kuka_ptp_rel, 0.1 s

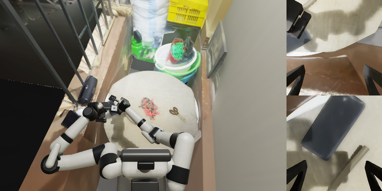R joints -12 -22 -43 -75 -45 69 -49, 477 190 64, 20 36 -91, 89 -46 1, 86. L joints 37 91 67 -148 21 38 -89, 337 254 222, 0 -17 -99, -100 0 0, 86. Camera -117 27 1242, 52 -2 -86, 0 -100 3

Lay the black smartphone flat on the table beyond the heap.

R: PTP_REL {A1 4.01, A2 -2.78, A3 1.00, A4 0.11, A5 -0.61, A6 -0.41, A7 5.05}
R: GRIP(87.1)
L: GRIP(86.3)
